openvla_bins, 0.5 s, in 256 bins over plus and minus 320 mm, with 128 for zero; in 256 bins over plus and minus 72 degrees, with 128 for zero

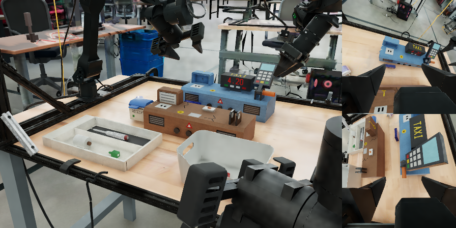R 342 -126 990, -53 76 39, 52 -7 85, 79. L 56 -193 1021, 54 46 71, 83 -16 -53, 79. Camera 426, -1 -92 -38

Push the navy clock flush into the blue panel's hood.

128 128 128 128 128 128 254 129 176 154 126 121 165 254
